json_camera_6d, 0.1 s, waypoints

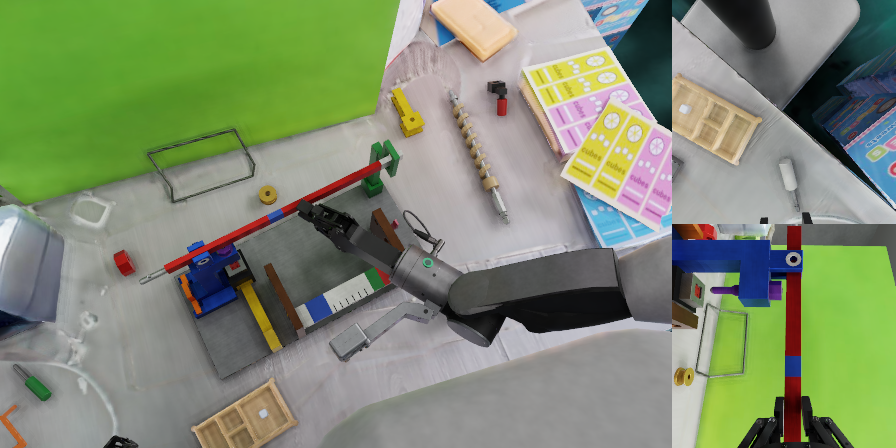R -38 -17 806, -84 -50 21, -2 -35 -94, 16. L -270 312 773, 11 27 96, -48 86 -19, 32. Camera 928, 0 -34 -94
{"right": {"position": [-0.038, -0.017, 0.806], "rotation": [-0.540, 0.792, -0.286, -0.020, -0.352, -0.936], "gripper": 0.016}, "left": {"position": [-0.270, 0.312, 0.773], "rotation": [0.870, 0.440, -0.221, -0.481, 0.856, -0.189], "gripper": 0.032}}

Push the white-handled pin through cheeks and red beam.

{"right": {"position": [-0.037, -0.017, 0.805], "rotation": [-0.540, 0.791, -0.287, -0.019, -0.353, -0.936], "gripper": 0.000}, "left": {"position": [-0.267, 0.317, 0.781], "rotation": [0.908, 0.357, -0.221, -0.406, 0.880, -0.246], "gripper": 0.034}}
